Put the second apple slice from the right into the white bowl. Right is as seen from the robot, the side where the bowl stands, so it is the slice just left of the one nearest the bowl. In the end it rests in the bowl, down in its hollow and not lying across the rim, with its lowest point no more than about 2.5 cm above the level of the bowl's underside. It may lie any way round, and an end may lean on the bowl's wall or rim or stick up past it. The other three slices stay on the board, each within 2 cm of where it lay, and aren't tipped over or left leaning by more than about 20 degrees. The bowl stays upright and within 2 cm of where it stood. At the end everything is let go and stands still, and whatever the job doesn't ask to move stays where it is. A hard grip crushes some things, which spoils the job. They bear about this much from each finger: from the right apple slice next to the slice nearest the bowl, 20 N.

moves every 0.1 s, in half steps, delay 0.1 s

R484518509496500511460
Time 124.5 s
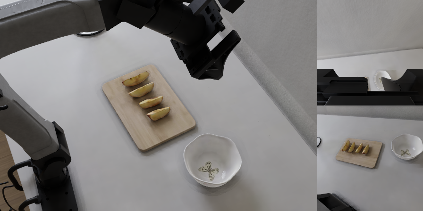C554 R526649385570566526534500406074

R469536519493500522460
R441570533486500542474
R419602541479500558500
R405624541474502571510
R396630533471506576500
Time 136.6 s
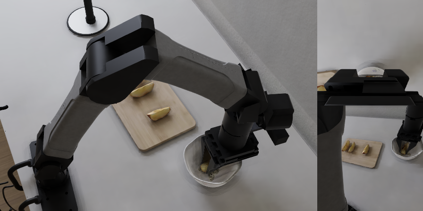C554 R529709363497600503534504406022

R503496500
R501496502
R501496502
R501496502
hold
R501496502
hold
R501496502
R501496502500500500514
R500496500500500500513
R500494500500500500508
R501492502
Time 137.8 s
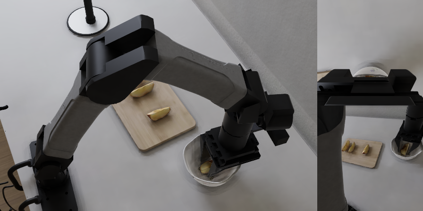C554 R529709363497600502534503406036

R501468502
R501446502
R504412502
R505386503
R503388503
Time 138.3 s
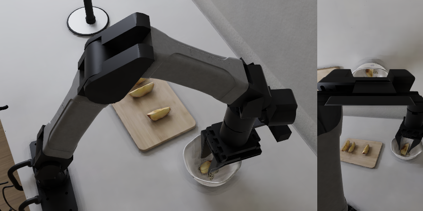C554 R529703363496600502534503406035

R496404501
R484442500
R480472499499500508500
R483488499501500507500
R492490499
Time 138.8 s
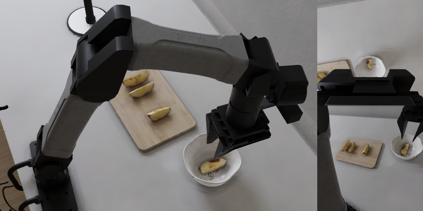C554 R530689363498600502534503406035

R496492501
R498492501
R501492502
R504492502
R504494502
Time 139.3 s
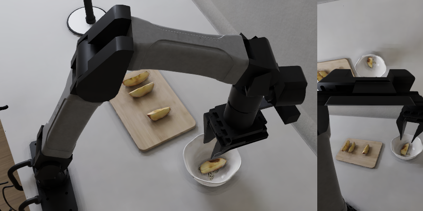C554 R529689363496600502534504406035

R504496502
hold
hold
hold
hold
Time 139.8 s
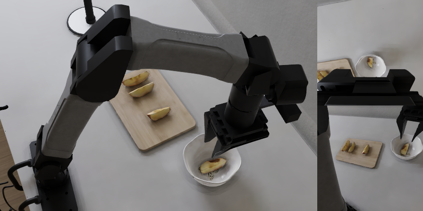C554 R529688363497600503534504406035

hold
hold
hold
hold
hold
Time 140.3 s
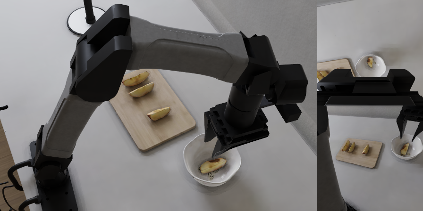C554 R529688363497600503534504406035

hold
hold
hold
hold
hold
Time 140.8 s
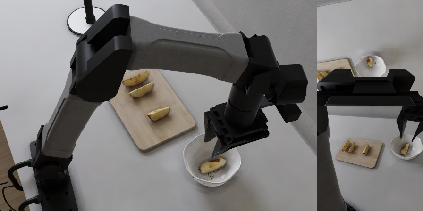C554 R529688363497600503534504406035

done
